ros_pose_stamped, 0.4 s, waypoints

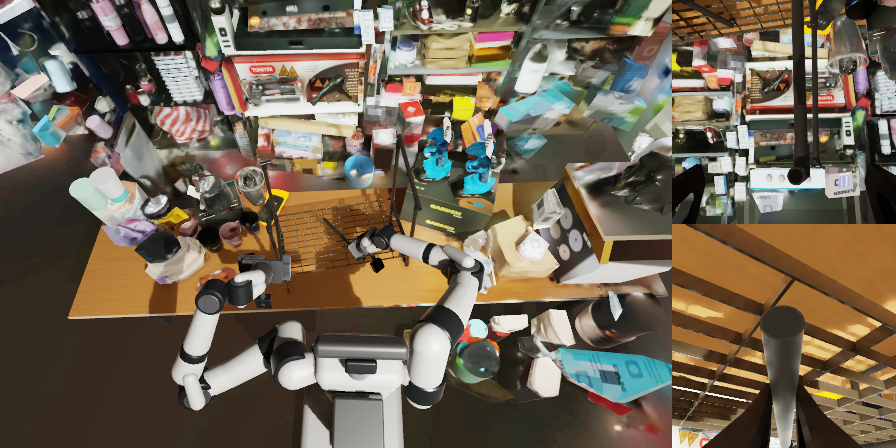R 467 -2 161, 34 31 -89, -67 75 0, 13. L 280 246 477, 77 -1 -64, 2 100 1, 89. Camera -144 29 1389, 50 3 -86, 2 -100 -2
right_pose: {position: {x: 0.4674, y: -0.0015, z: 0.1607}, orientation: {x: -0.346, y: 0.908, z: 0.086, w: 0.221}}
right_gripper: {position: 0.0130}
left_pose: {position: {x: 0.2801, y: 0.2457, z: 0.4769}, orientation: {x: 0.012, y: 0.906, z: 0.002, w: 0.423}}
left_gripper: {position: 0.0893}

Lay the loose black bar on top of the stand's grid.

right_pose: {position: {x: 0.4704, y: 0.0000, z: 0.1503}, orientation: {x: -0.347, y: 0.907, z: 0.089, w: 0.219}}
right_gripper: {position: 0.0000}
